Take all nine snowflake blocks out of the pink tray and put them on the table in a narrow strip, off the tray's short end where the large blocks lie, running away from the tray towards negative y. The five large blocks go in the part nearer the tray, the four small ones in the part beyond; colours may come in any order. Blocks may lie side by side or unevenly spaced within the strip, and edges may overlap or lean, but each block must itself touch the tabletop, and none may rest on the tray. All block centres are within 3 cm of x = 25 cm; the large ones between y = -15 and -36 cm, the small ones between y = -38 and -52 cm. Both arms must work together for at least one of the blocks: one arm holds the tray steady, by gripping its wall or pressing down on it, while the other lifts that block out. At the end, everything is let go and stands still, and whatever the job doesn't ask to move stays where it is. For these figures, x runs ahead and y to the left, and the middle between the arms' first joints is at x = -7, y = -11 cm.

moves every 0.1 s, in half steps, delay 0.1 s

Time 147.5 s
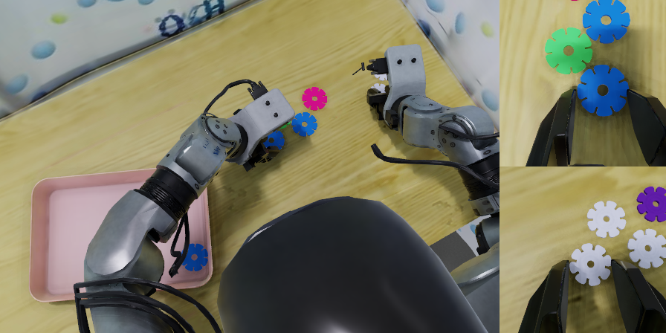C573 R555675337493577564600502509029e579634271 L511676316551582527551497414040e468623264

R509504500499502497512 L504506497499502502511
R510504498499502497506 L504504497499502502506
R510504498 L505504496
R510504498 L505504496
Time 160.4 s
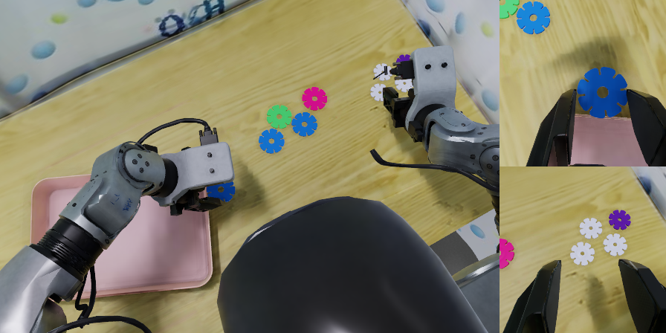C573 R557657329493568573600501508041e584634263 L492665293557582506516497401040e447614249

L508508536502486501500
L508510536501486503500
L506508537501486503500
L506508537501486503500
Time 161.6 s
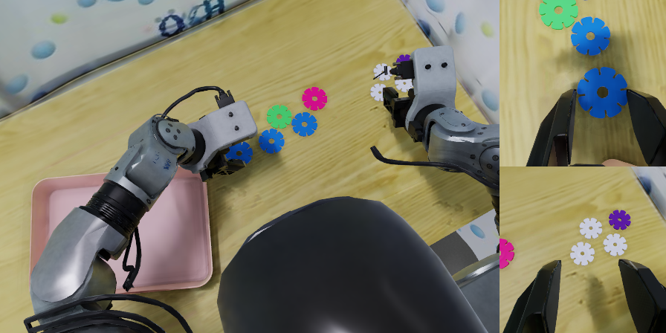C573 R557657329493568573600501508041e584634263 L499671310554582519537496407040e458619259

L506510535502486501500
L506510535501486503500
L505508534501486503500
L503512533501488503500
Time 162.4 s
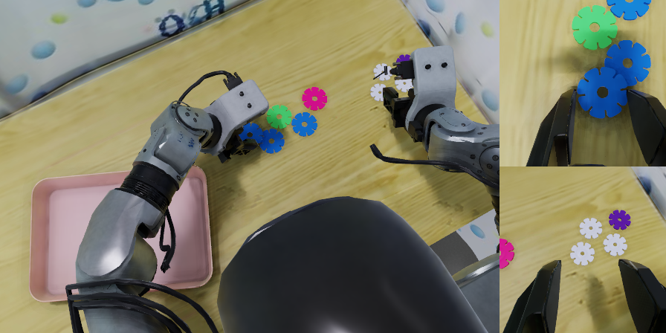C573 R557657329493568573600501508041e584634263 L502676318552582525550495413040e467622264

L499512506
L499512502
L498510499501502503514
L500506500503502504512
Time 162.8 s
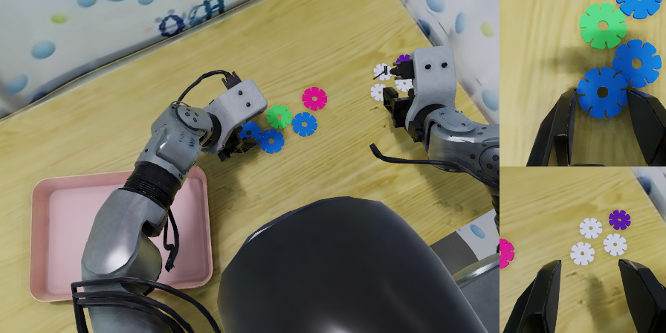C573 R557657329493568573600501508041e584634263 L502677319552581526550496414045e467622265

L500504500501502503506
L503504499
hold
hold
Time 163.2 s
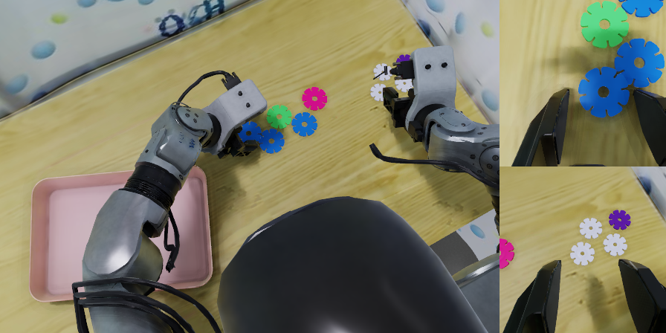C573 R557657329493568573600501508041e584634263 L502677319551582527550496414051e467623265

L496490498
L493478496
L492468494
L493462496
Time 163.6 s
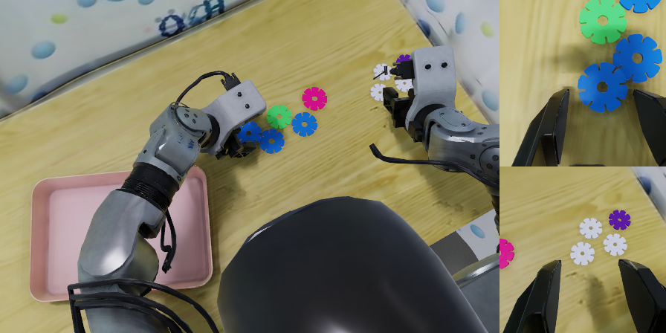C573 R557657329493568573600501508041e584634263 L500675319550583526550497413051e466621264

L496462495
L496462495
L493462496
L493462496
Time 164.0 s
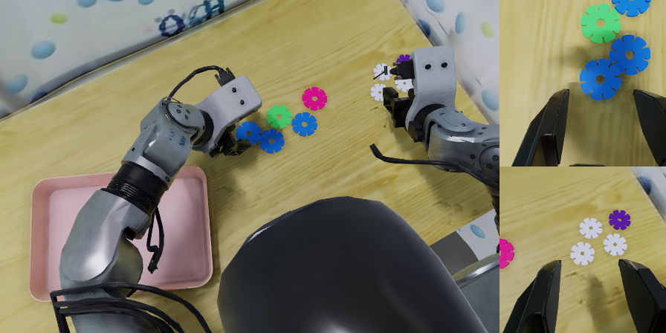C573 R557657329493568573600501508041e584634263 L499670318550583526550498413051e463619263

L491464495
L492464494
L492462494
L492462494
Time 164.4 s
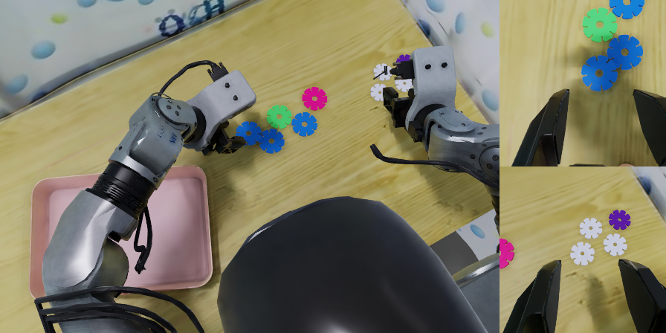C573 R557657329493568573600501508041e584634263 L497665317550583526550498413051e460616262

L491462495
L493466496
L496476498
L498486499
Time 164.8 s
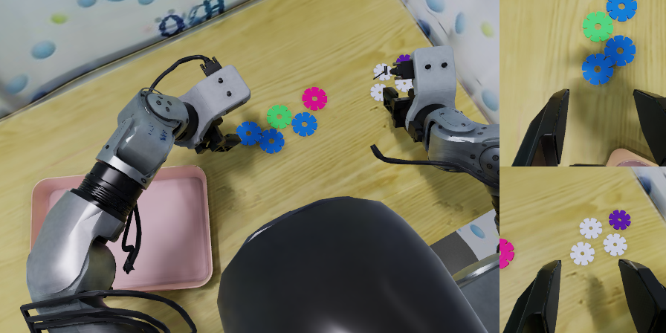C573 R557657329493568573600501508041e584634263 L495660316550583526550498413051e458614262

L499490502
L498492504
L498492504
L498492504
L499494502
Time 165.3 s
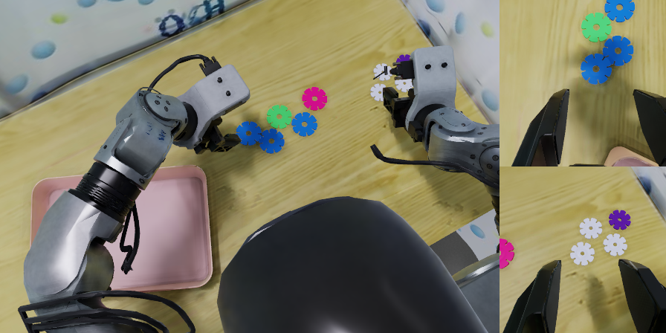C573 R557657329493568573600501508041e584634263 L495659316550582526550497413051e457613261

hold
hold
hold
hold
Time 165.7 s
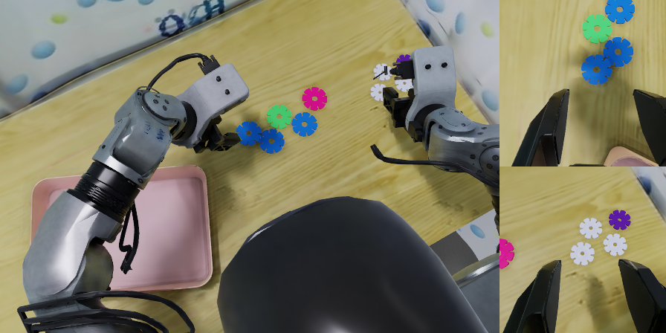C573 R557657329493568573600501508041e584634263 L495659316551582526550497413051e457613261

hold
hold
hold
hold
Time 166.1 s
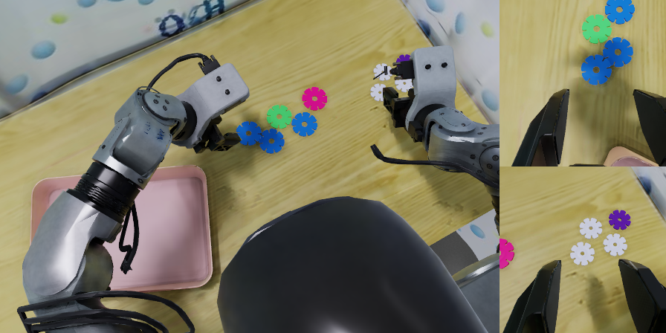C573 R557657329493568573600501508041e584634263 L495659316551582526550497413051e457613261

hold
hold
hold
hold
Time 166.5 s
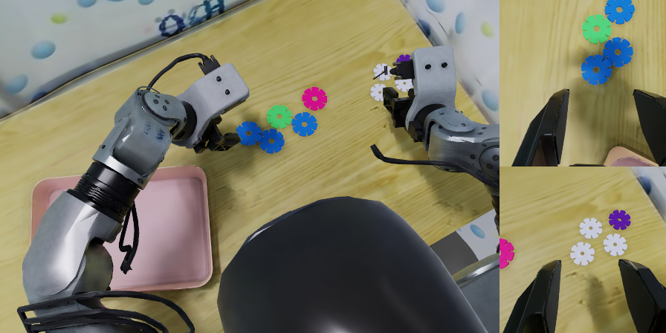C573 R557657329493568573600501508041e584634263 L495659316551582526550497413051e457613261

hold
hold
hold
hold
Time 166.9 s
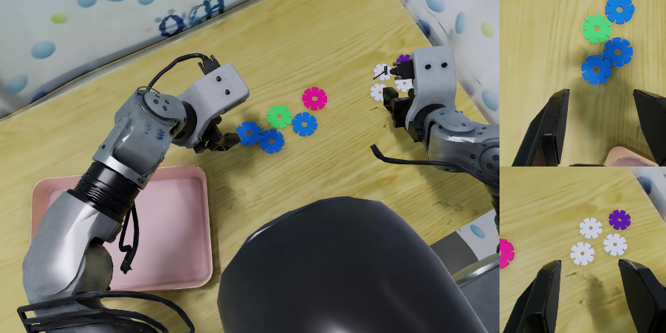C573 R557657329493568573600501508041e584634263 L495659316551582526550497413051e457613261

done
